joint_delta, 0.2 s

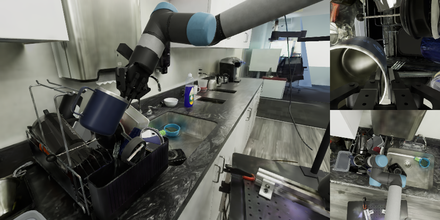R joints -179 -79 98 -117 -55 8, 576 284 299, 10 58 -81, -6 -81 -59, 7. Camera 242 564 432, 54 -77 -35, -82 -57 -1

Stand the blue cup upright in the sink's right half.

R501485508501498500494
